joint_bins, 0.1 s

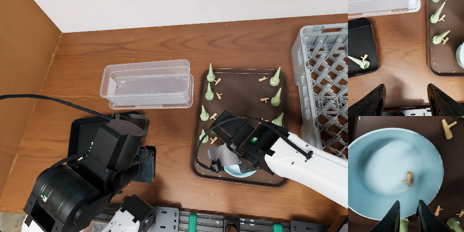R joints 54 91 57 -47 9 -57, 206 -31 84, 22 4 -97, 92 32 22, 18. L joints -29 45 64 -83 -12 -23, 150 205 249, 50 -3 -87, -6 -100 0, 43. Camera 40 24 754, 37 22 -91, 10 -98 -19

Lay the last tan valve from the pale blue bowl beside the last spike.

128 128 128 128 128 128 52 128 128 128 128 128 128 120
